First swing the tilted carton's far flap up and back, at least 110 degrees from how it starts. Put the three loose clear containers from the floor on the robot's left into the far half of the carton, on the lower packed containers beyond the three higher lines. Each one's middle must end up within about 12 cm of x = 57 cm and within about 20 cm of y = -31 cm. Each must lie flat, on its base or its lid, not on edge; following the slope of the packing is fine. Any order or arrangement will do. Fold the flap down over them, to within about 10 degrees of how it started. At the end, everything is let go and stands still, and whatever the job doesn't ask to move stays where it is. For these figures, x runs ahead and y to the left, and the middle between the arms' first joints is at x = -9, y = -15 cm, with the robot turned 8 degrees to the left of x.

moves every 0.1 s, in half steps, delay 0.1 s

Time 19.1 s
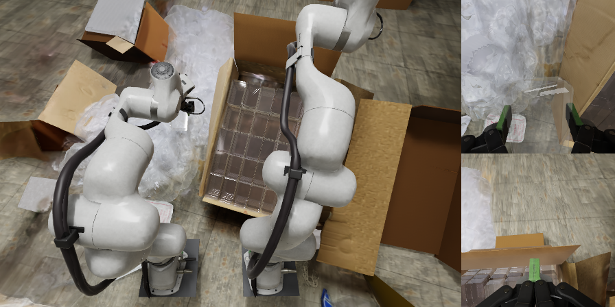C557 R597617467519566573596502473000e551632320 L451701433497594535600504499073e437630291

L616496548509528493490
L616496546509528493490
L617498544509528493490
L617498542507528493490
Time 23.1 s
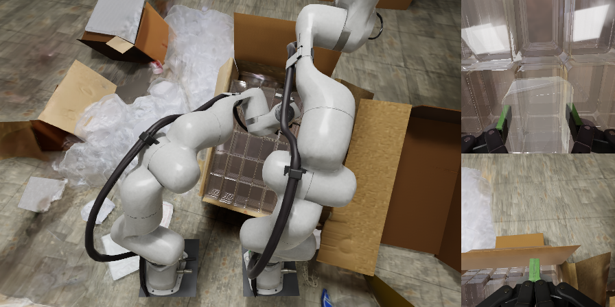C557 R597617467519566573596502473000e551632320 L559726441510582556596506474073e460643338

L533514507499504490490
L533508507499504490490
L533506507499504490490
L533504507499504492490
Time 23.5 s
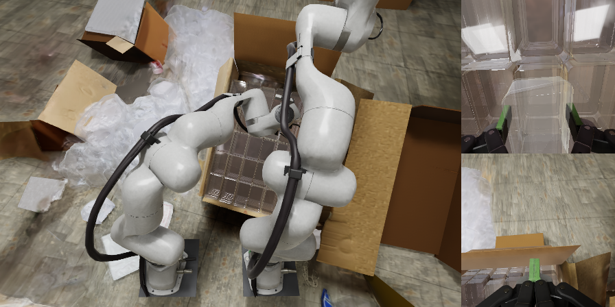C557 R597617467519566573596502473000e551632320 L559727441510582556596506474073e460644339

L533504507499504492490
L527506505499504492490
L519506504
L510504503
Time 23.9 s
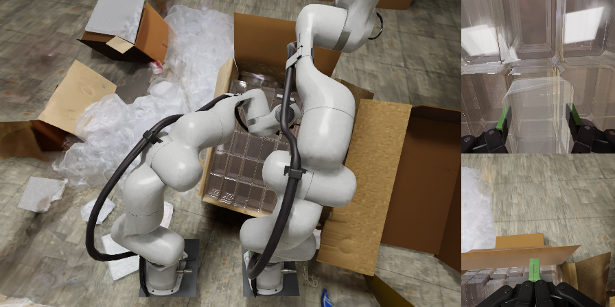C557 R597617467519566573596502473000e551632320 L562728441513582556596503472073e461645340

hold
hold
L498496498
L498498496
